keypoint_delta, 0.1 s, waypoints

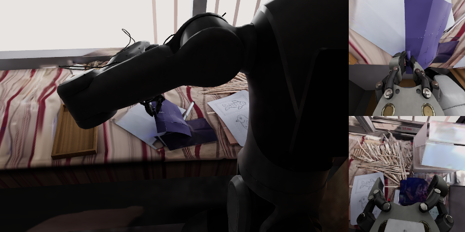R 519 580 937, -19 59 78, 97 0 24, 121. L -74 698 726, 6 100 1, 97 -6 23, 9. Camera 795, 0 71 71, 100 0 0

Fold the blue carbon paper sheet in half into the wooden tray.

L475433496477502495495498499
